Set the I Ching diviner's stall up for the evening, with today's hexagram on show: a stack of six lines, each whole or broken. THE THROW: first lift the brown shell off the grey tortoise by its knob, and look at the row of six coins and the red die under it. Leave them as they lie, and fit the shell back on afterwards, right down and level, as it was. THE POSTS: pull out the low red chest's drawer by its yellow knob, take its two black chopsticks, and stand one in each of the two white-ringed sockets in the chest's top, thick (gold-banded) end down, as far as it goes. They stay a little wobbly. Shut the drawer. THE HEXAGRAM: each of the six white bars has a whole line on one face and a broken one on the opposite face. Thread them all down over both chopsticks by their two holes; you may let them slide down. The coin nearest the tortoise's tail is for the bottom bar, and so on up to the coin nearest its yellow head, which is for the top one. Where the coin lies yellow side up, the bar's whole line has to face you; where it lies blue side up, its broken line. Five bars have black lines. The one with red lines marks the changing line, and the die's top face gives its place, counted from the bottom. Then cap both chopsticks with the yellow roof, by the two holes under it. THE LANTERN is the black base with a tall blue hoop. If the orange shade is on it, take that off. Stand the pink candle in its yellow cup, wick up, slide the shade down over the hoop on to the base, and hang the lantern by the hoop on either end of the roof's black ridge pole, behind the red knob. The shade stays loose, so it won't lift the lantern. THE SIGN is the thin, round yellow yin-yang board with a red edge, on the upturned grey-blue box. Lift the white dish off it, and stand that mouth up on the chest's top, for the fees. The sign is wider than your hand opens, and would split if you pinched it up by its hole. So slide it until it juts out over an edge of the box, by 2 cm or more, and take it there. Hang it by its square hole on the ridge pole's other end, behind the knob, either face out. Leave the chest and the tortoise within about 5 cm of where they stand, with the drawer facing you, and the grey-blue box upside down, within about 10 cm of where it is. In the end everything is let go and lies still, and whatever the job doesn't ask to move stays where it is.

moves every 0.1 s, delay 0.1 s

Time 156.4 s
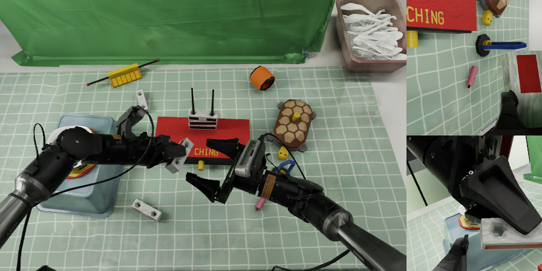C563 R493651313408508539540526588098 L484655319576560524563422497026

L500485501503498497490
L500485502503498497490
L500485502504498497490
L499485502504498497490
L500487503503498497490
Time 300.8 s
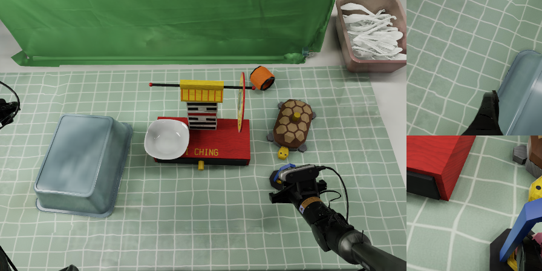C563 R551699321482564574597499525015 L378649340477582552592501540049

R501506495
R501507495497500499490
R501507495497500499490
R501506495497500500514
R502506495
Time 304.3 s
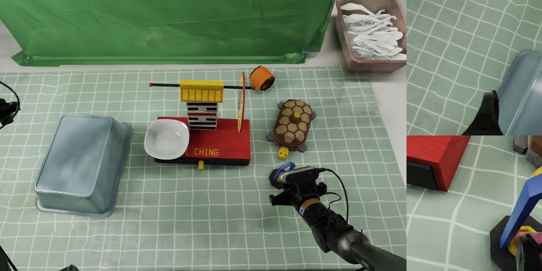C563 R551701320482566573597499524019 L378649340477582552592501540049

hold
hold
hold
hold
hold
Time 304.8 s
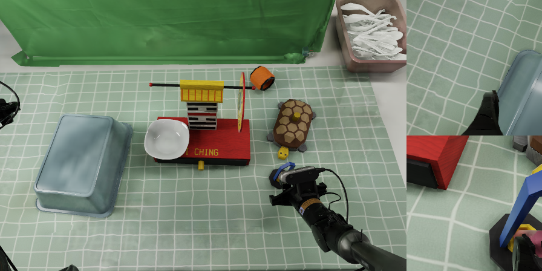C563 R551701319483567572597499524021 L378649340477582552592501540049

hold
hold
hold
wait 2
R502501496
R503502493
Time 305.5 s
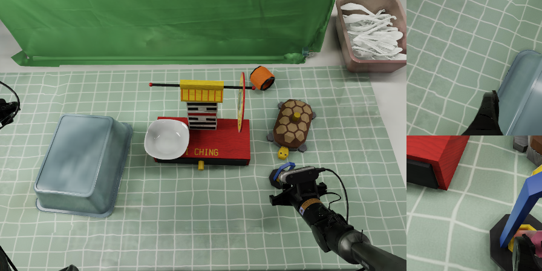C563 R551701319482567572597499524021 L378649340477582552592501540049

R504504488
R505506485
R504505488500500500485
R503503494500501500485
R502501497501501500493
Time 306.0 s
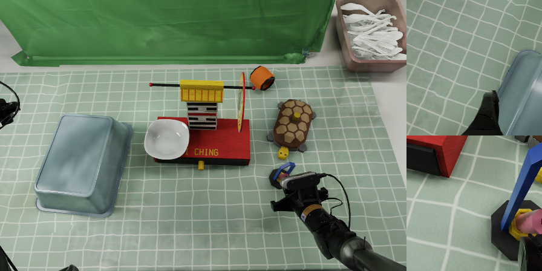C563 R552702316482567572597499525004 L378649340477582552592501540049

R501501498
R501501498
R501501498
R501501498
hold
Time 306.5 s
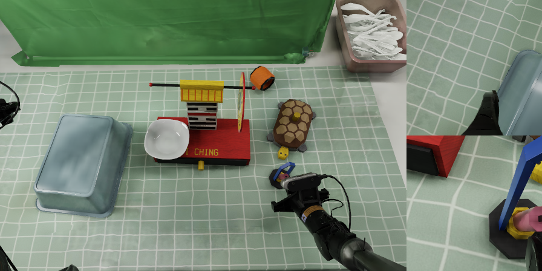C563 R552702315483567572597499524003 L378649340477582552592501540049

hold
R500501503
R499501506
R498501508
R498500509
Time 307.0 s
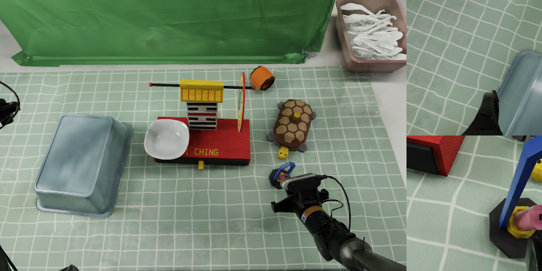C563 R552703316483567572597499524003 L378649340477582552592501540049

R497499510
R497499510
R498499509
R498499507
R500495497
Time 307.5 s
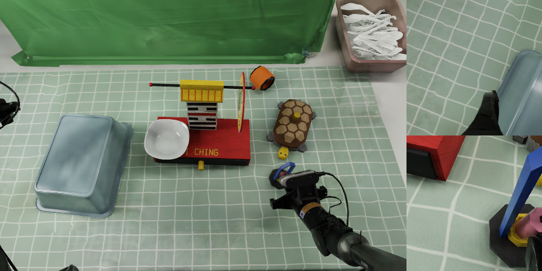C563 R552703318483567572597499524002 L378649340477582552592501540049

R502492490
R503493488
R506492480
R507487474497499500500
R507492479496500500500
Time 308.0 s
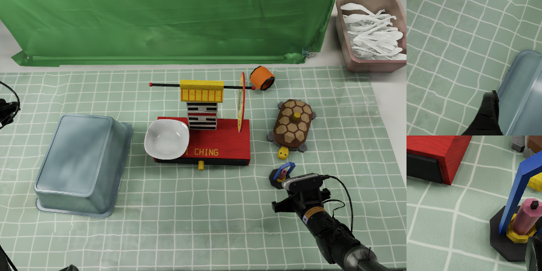C563 R552697313481564574597500525002 L378649340477582552592501540049

R506500487496501499500
R505503495497501498500
R505503498498502499500
R504503499
R504502499
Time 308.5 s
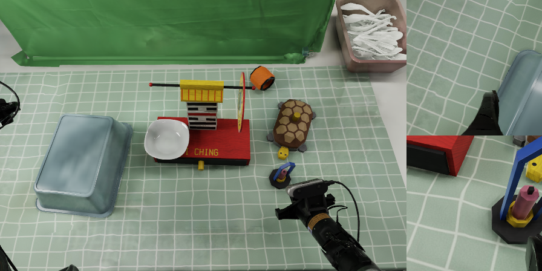C563 R553696310481566573597500526002 L378649340477582552592501540049

R504502499
R502501500
hold
hold
hold
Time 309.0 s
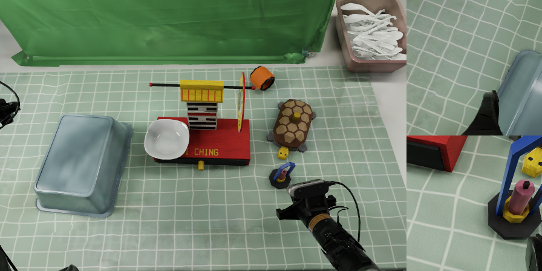C563 R553697310482567572597500524002 L378649340477582552592501540049

R512484505506504498513
R524469510512509497513
R535458514515514496519
R539453516515516495513
R541454522510517494519
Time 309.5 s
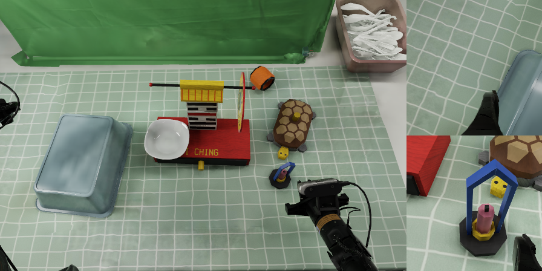C563 R563686313495557582599493511026 L378649340477582552592501540049

R542456527505517494514
R535466533500514494520
R527475536496511495513
R520485536493508496506
R515491538492506496513
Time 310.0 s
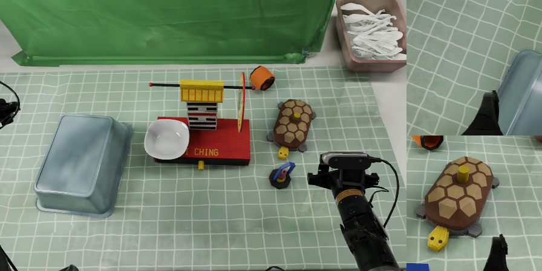C563 R577671326514555582599485493052 L378649340477582552592501540049

R510495541491504496513
R507498543490502496507
R503498531493501498500
R500501530493499499513
R497504535492498499513
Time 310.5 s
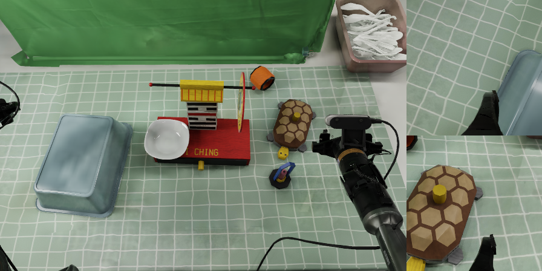C563 R581671340520564574598480490071 L378649340477582552592501540049

R496504542491497498507
R496503531494498499500
R494505530494496499513
R491507534494494500513
R487509541493493500507
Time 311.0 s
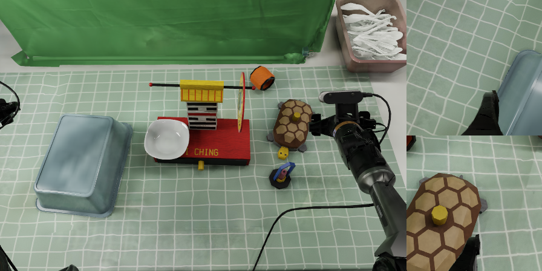C563 R580673354519571568598478496089 L378649340477582552592501540049

R489506529495494500500
R487508528495493501500
R484509531495491501500
R480511538495489502500
R484508527497492502500
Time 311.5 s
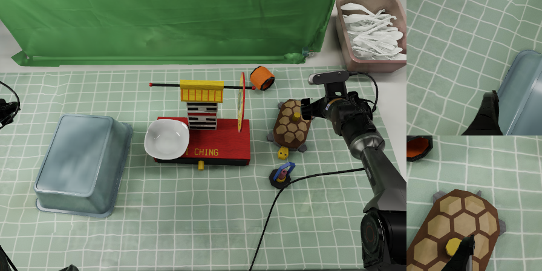C563 R576677368511577563598480508090 L378649340477582552592501540049

R482509527497491503500
R480510530498489503500
R476512536498486504500
R482509525498490503500
R480509524499489504500
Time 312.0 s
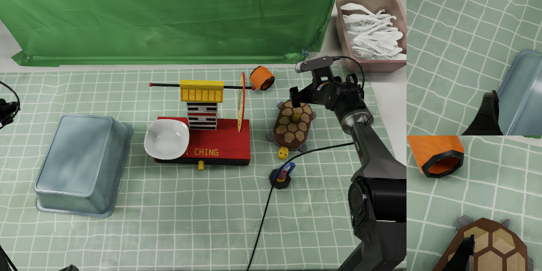C563 R569682380498580561596486522090 L378649340477582552592501540049

R477511526500487505500
R474512530500485505500
R472515528501484506500
R473514525501485506500
R476512521502486506500
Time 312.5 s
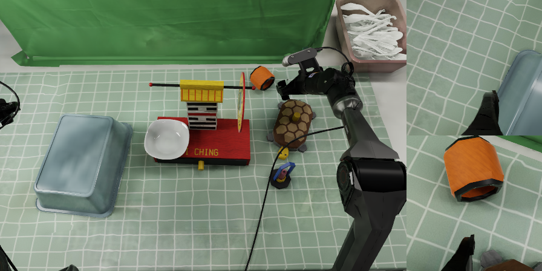C563 R559688391481579558591493540090 L378649340477582552592501540049

R483508515501490504500
R487506511502492504500
R489506510502493503500
R490506509502493503500
R491505508502494503500
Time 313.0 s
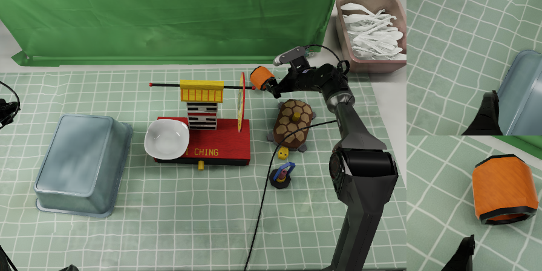C563 R553692396469577556586497551090 L378649340477582552592501540049

R493504506501495503500
R493503506501496503500
R494502506501496503500
R494502506501496503500
R496502505501496502500
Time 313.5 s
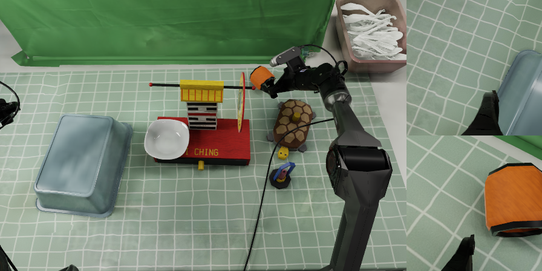C563 R550694398463575555583499556090 L378649340477582552592501540049

R498501503
R499499502
R500498502
R500498502
R500498502
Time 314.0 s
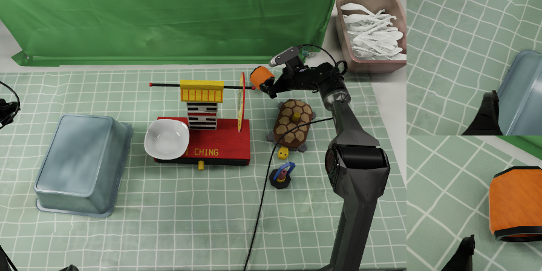C563 R550695398462575554581500558090 L378649340477582552592501540049

hold
hold
hold
hold
R496509508500501500500
R493516514
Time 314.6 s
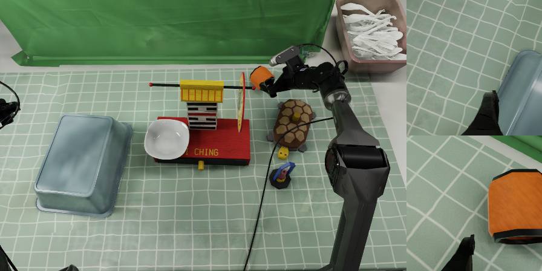C563 R550696400461574555581500558090 L378649340477582552592501540049

R492517514500502501500
R492517512
R491513512
R491510512
R493508510
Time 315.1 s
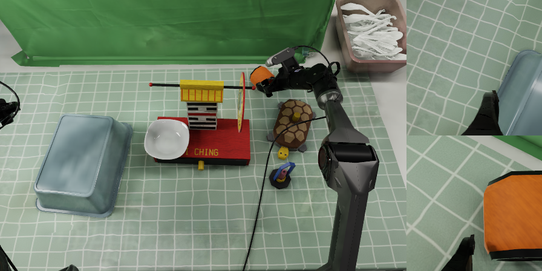C563 R547702404461574554582501557090 L378649340477582552592501540049

R495506507
R495505507
R495504507
R495505507
R495506507
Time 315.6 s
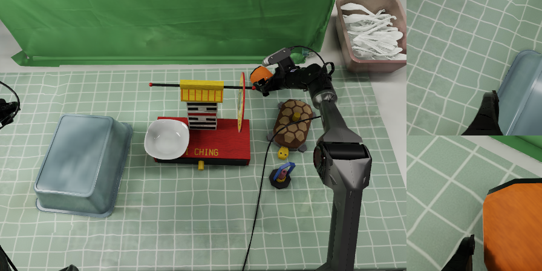C563 R546705406461574555582501557090 L378649340477582552592501540049

R495505505
R496503503
R496501502
R497499501
R497499501
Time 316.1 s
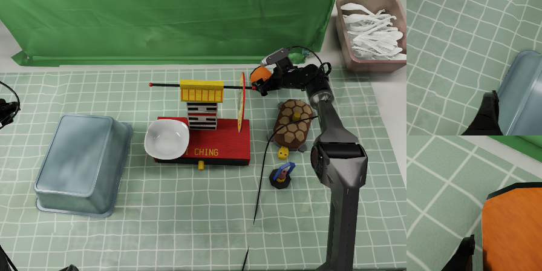C563 R546706407461574555582501557090 L378649340477582552592501540049

R497499501501500499460
R497499501501500499460
R498499501501500499460
R500499501501501499460
R500499501501501499460
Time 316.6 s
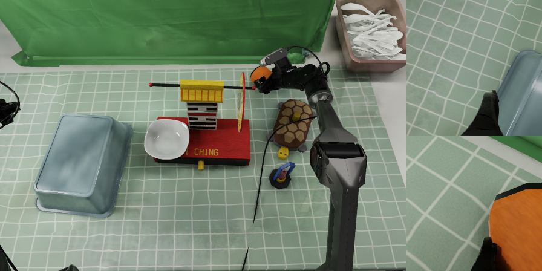C563 R545706408462574555582500557063 L378649340477582552592501540049

R500500500501501500460
hold
hold
hold
hold
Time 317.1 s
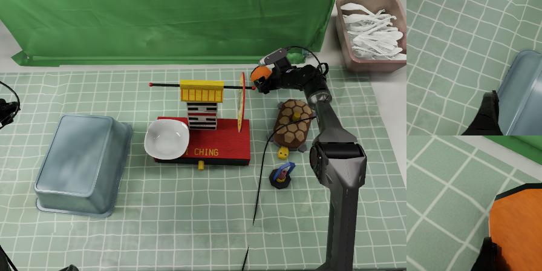C563 R545706408462574556583499556063 L378649340477582552592501540049

R500485499500499500490
R501470499500499499490
R502456498502497495490
R504446497505496492490
R507443496508494487490
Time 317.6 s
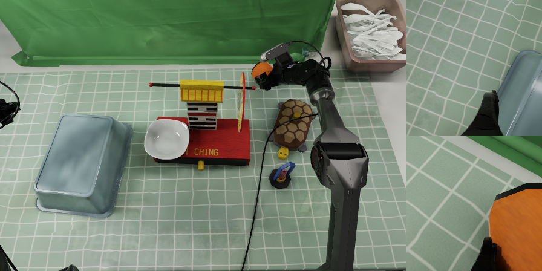C563 R546696407464574556581496558063 L378649340477582552592501540049

R508443494510492484490
R507444493511491481490
R507444493512491479490
R506446492512491478490
R505446491512491478490
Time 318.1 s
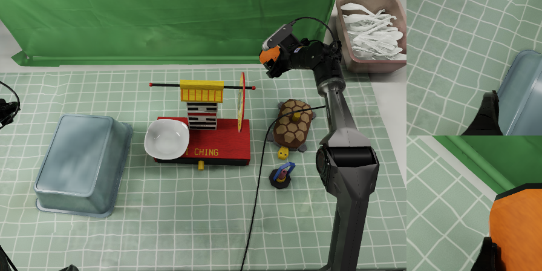C563 R549674405475573563570468564063 L378649340477582552592501540049

R504448489511491478490
R504449487510492478490
R503452483509492477490
R503455480508492476490
R502462475506492476490
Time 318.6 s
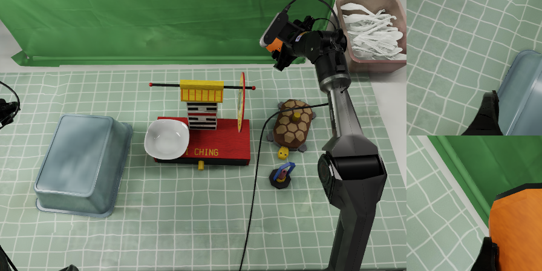C563 R549652399489569571545440566063 L378649340477582552592501540049

R502469471504492476490
R501478467501492475490
R501482465500492475490
R502488462498492475490
R502492460497492476490
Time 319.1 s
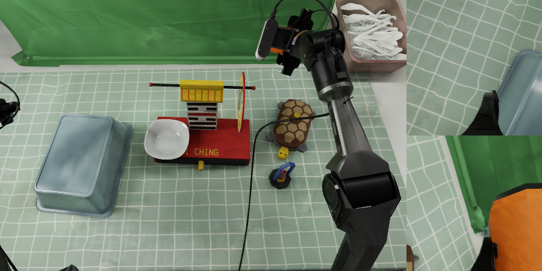C563 R548644387501570572517429569063 L378649340477582552592501540049

R503497458496492476490
R504501457496491476490
R505505456495491476490
R505507457495490477490
R505505472496494484490
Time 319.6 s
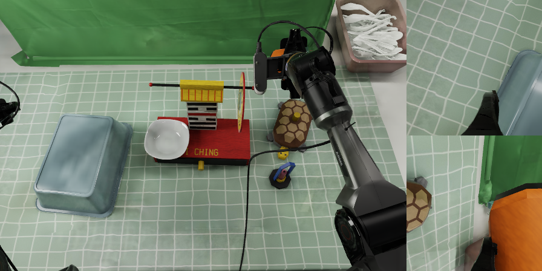C563 R547644368513573568485434574063 L378649340477582552592501540049

R505507472496494484490
R506510468496493482490
R506508474496494485490
R506510473496493485490
R507512469496492483490
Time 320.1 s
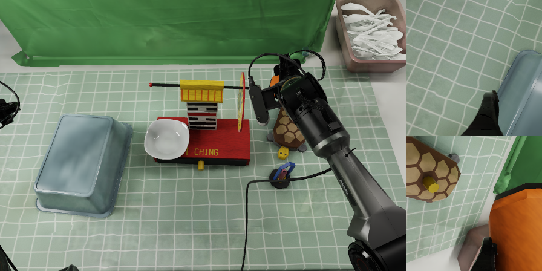C563 R547648357520574565465443575063 L378649340477582552592501540049

R506510476497494486490
R507511475496492484490
R507514471495491483490
R509519465494489479490
R509521465494488478490
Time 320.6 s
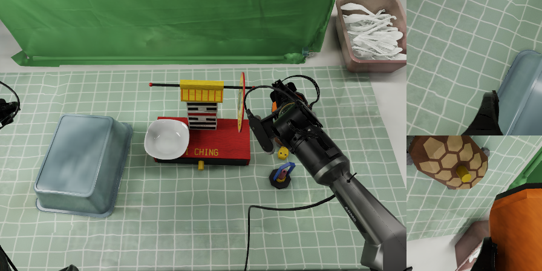C563 R548654344526574563444458572063 L378649340477582552592501540049

R510522467495487478490
R510521469495487479490
R509513480497492485490
R508511484497493486490
R507510485498493487490
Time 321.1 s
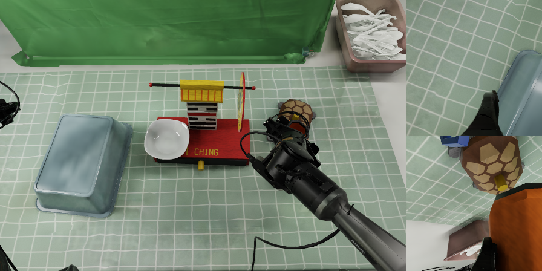C563 R549663331531572562424479562063 L378649340477582552592501540049

R508511484497492487490
R507507489498495490490
R507505492499496491490
R506504493499496491490
R507505493499496491490
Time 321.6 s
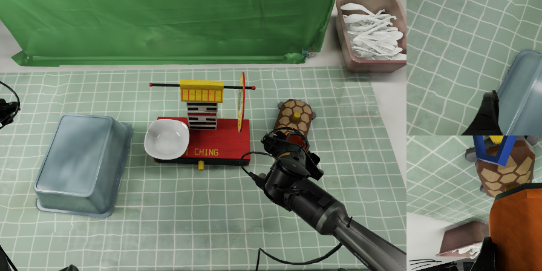C563 R550667327533571563418489556063 L378649340477582552592501540049

R506504494499497492490
R506503495499497492490
R506503495499497492490
R506503494500497492490
R506501496500499494490
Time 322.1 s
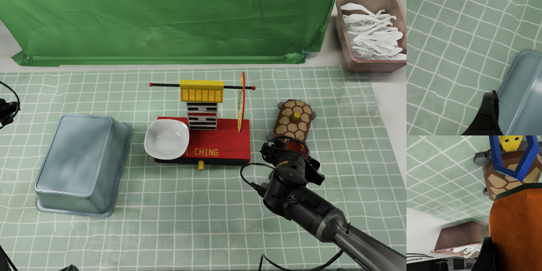C563 R551669324534570563414496551063 L378649340477582552592501540049

R506499499501500496490
R505498501501501497490
R505497501501501497490
R505497501501501497490
R505497501501501497490
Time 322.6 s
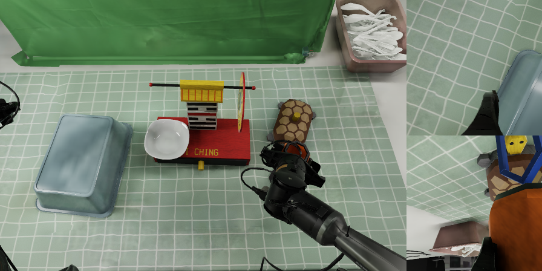C563 R551670323535569563414497550063 L378649340477582552592501540049

R504498501
R502499501
hold
hold
hold
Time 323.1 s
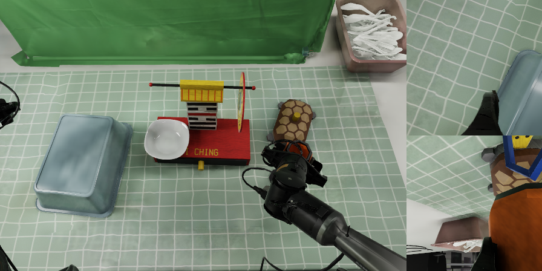C563 R552669323537568563414499551063 L378649340477582552592501540049

hold
R499503500
R498506501
R498509501500500499490
R497512501
R497516500
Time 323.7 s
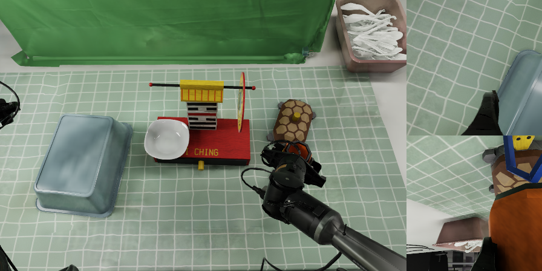C563 R552671324538568563414500552063 L378649340477582552592501540049

R496518501
R496522501
R496524501
R496529501
R496532501
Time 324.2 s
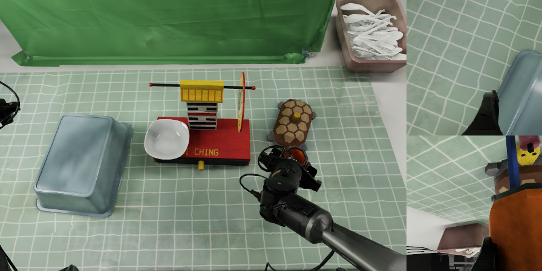C563 R552678324538567563414500552063 L378649340477582552592501540049

R498537500
R498538500
R498526501
R497523501
R498521501501499501490
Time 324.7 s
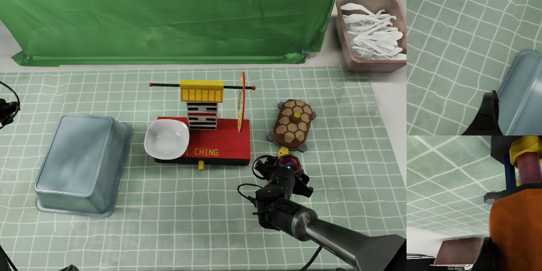C563 R551691324538567563414501551063 L378649340477582552592501540049

R498523500
R499516500
R498514499
R498513499
R499513498
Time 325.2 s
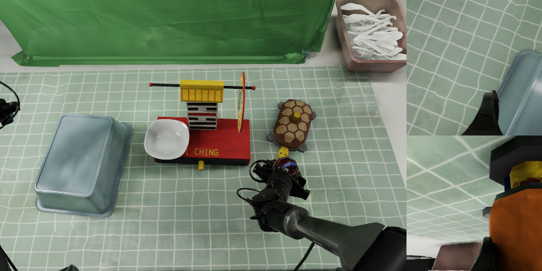C563 R552697324539566564414500551063 L378649340477582552592501540049

R499513499
R499512498
R499512498
R499512498
R499509498
